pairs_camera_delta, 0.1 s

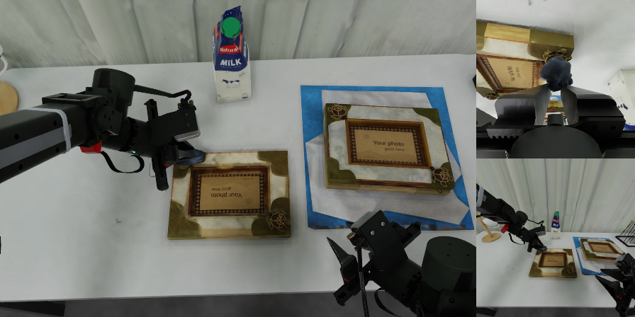R 171 127 627, -51 -37 77, -79 55 -26, 42. L -93 -12 715, 63 18 76, -20 -90 39, 13. Camera 702, -2 -44 -90

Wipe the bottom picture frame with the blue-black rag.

R: position x=+0 y=+0 z=+0 grip=+1 | L: position x=-15 y=-3 z=+10 rotation rx=-0.4 ry=+0.5 rz=+0.3 grip=-13
